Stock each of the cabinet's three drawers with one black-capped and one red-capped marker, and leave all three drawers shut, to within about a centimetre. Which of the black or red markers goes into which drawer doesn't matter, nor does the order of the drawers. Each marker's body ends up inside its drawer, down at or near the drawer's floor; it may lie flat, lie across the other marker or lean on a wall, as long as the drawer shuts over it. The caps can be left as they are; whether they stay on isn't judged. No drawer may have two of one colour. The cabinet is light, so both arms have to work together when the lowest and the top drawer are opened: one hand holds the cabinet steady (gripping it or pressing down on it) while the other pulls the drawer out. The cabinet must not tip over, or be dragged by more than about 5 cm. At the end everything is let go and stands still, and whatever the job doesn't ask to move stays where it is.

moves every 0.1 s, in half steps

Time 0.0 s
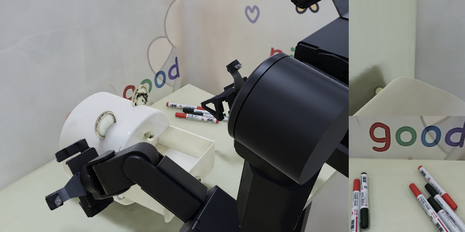C535 R530667510432536563568498574099e626665438 L448665424438559552458419541099e534666368

R493512513490500490500 L510488497499512510495
R481520524479500479500 L520476496497526520495
R476514539479498479500 L523474485496532525492
R480512546481496478500 L522478481496530525495e479502397
R496524546483494473491 L520478491496530525494e474498404
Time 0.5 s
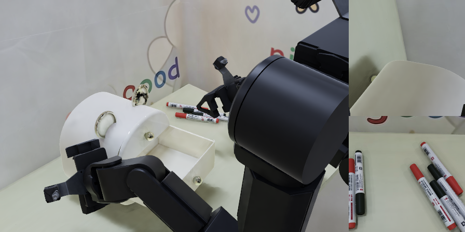C535 R528673515439559553566500575097e620664447 L452659424443549566481414547088e533667354

R501526547481490474491 L517476490492532527500
R510524547485486477487 L519480494495532524494
R519522554487484477492 L520482498498532524500
R530526550487480477484 L516488496495530524495
R536524553490476478489 L516494496494530522500
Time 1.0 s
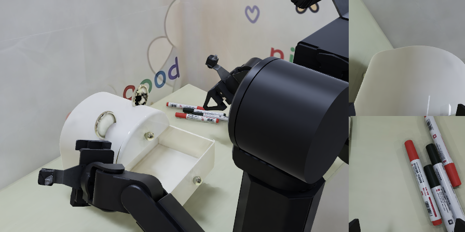C535 R531680524445577532551500586072e621659464 L455652424453537580515414549080e527665338

R542520547493476483481 L514494501496530521500
R541516541495480487487 L511502499494524517500
R533514530496484489494 L509510500494520510500
R515508519499492494500 L509514500495512503500
R511504515500492496487 L506514499495508503494
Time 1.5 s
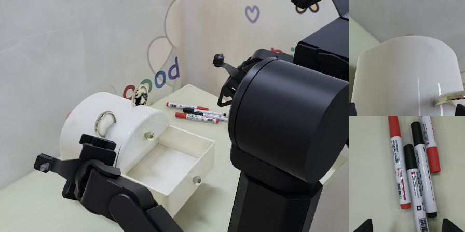C535 R539683530448583521538500592052e627652475 L456648424462532587535418546077e522662330

R510504506498488497487 L508512502497512506494
R515502515500490496493 L507514501496512505500
R514500517501492497500 L505518497495508503500
R509502511499490498500 L507514501495508503500
R508504510500490496500 L507512501495510503500
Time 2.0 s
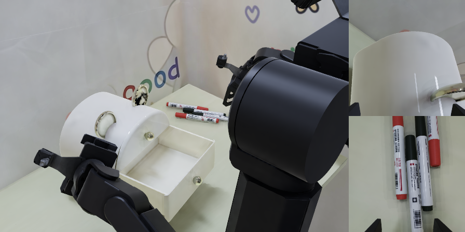C535 R543684532448584516530501595041e630649478 L457647425467531589543421544073e520661327

R510502513500492496500 L507510501496510505500
R505498509 L504512500497506502500
R501498506 L504514500
R497498502 L504514500
R497498502 L504512500
R496498500 L504512500
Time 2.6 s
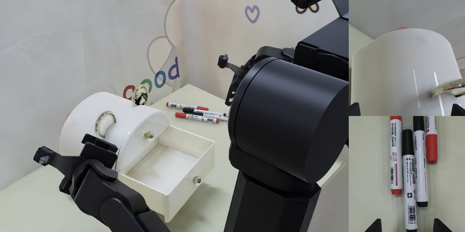C535 R544685533449585514528501596041e631647480 L457647425469531590546422543073e518660326

R497498502 L504510500
L503508498
L502504499
hold
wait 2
R473500485501504502500 L502494503500512509500
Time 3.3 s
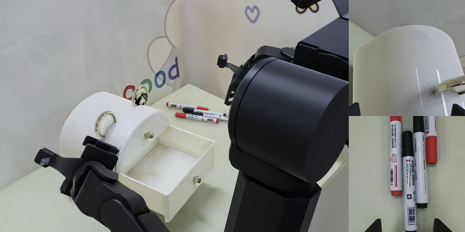C535 R544685534450585515528500596041e630648480 L458648425471531590548423542073e518659325

R448500472502508503500 L504490507499524519500
R445496467501502506500 L496496500496516514500
R428492453499500510500 L494496501499512510500
R431492463502508508500 L500486509501518513500
R418490452503508510500 L495488507498518517500
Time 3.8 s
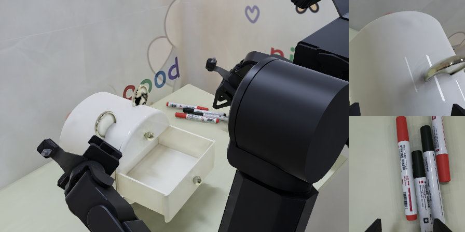C535 R533686529450584520536499593041e623652476 L460647426483530594564431533073e512656320

R433490455500500509500 L488486507500510512500
R438488459500502509509 L493488508500510509494
R437488469502508508509 L500484512501518513494
R418488452501508511505 L494484510500520516500
R431490454500502509500 L488486507500510512500
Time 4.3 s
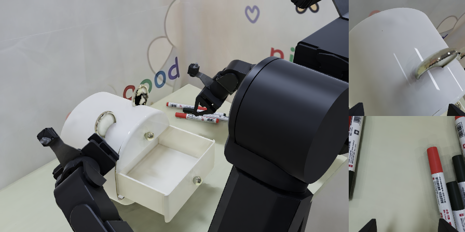C535 R519686521447582524541500591049e612657470 L460645427493530595575438525066e505652318

R437490457500502509508 L490490508501510511500
R442488470504508507508 L499488510501516513500
R433488462502506508505 L489488509498514513500
R433494453499502507500 L489484509500512512500
R451496465498504505508 L493486508501512511500
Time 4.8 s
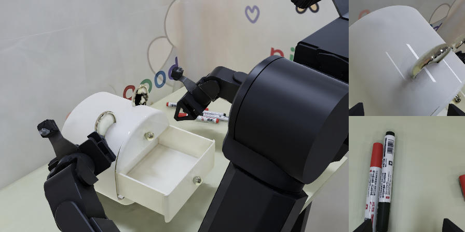C535 R507684515446579529546499589058e602659465 L461644428502530595583446515066e499649318

R467500477497504504508 L496488509501510511500
R469500478499502503505 L492490507500508509500
R472500479499502503500 L492488507502508508500
R472500479 L492490507501506506500
R476500481499502503500 L492490507500504504500
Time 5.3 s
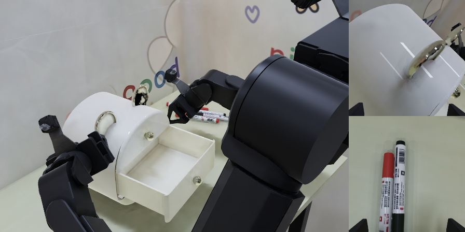C535 R502685513445578531549499587063e598660463 L461644429508531595586450509066e496647318

R477500483 L495488507501506506500
R477500479499502503500 L492486507501506506500
R479498482 L492488507501504506500
R484498484 L494488506
R487498489 L494490506
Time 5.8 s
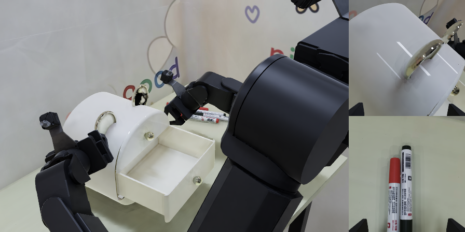C535 R500685511445577532550499587063e596660462 L461643429511531594588453506066e494646319

R490500490 L493490504
R490500490 L494490506
R491498489 L497492504
R491498489 L498496501
R492498490
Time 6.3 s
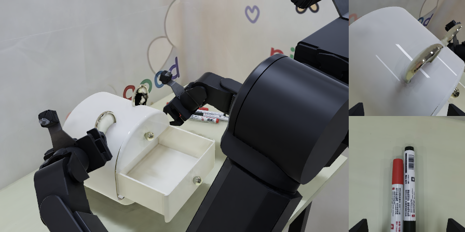C535 R499685510445577532550500587063e595660462 L460642430510530595588453505066e493646319

R496498497
hold
hold
R483524507498500497495 L500494504500512509495
R467548514493500492495 L500490509499524519495
R474544507492500490500 L490496508496514514500
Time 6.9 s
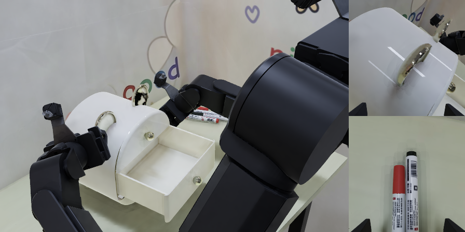C535 R495689512446579531550500587058e591659463 L461640431517531593592462496061e489644321

R484548504495500491500 L490498506498516513500
R490560506497500495500 L505500509498526517500
R494566501494500494500 L492496514496528521500
R501556497496500493500 L489492513497528523500
R503540496 L489496513497528520500
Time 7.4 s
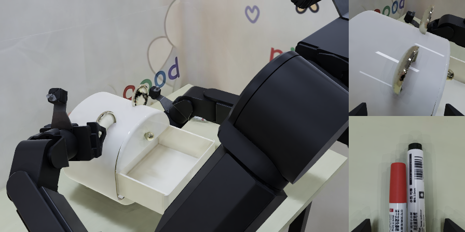C535 R493700513449581530550500586058e587657465 L461638434533538587594480473061e479637326

R501530497 L493500513497528520500
R500520500 L492498514496526521495
R500516500 L492496514496526521495
R499512498 L492496514496528521500
R501512497 L490498515496528521500
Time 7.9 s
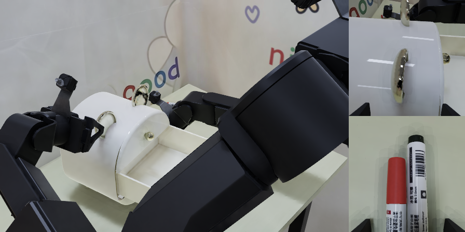C535 R492703513449581530550500586058e587657465 L461637436546548574585498448056e469629335

R503512496497500499477 L492498511499516510500
R504512495497500499477 L495500507
R506512499499500498488 L505508502
R510512501e508498510 L508508502
R509512500 L508508502
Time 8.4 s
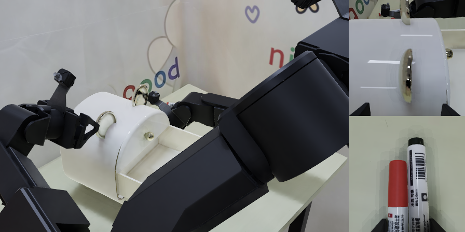C535 R491703512449580530551501586034e586657465 L459636437547550572583501445056e466626338

R506512499 L508506502
R510512501499500498481 L505508502
R510510501499500498481 L505506502
R508510502498500497486 L505506502
R508508502499500498486 L505504502
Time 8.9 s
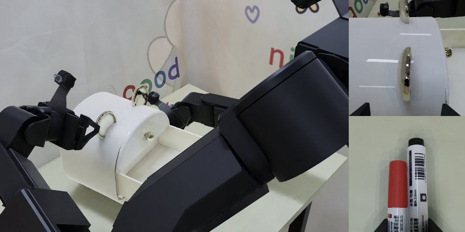C535 R491703512448580530550501586030e586657465 L459637437548550572583500445056e466627338

R507508501499500498486 L504500503
R508510502 L504500503
R508508502
R507508501
R505508502
